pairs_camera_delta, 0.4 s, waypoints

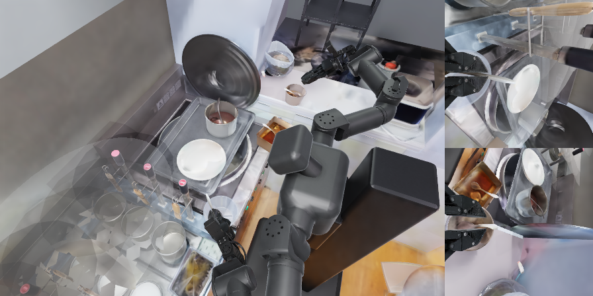R 433 -365 1375, -77 35 53, 10 -76 64, 22. L -37 270 1080, -30 -39 87, 82 -57 2, 8. Camera 1187, 0 -61 -80

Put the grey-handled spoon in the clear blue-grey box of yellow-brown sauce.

R: position x=+0 y=+0 z=+0 rotation rx=+0.1 ry=+0.0 rz=+0.0 grip=+1 | L: position x=-60 y=+159 z=-83 rotation rx=-9.5 ry=-14.2 rz=-30.4 grip=-8
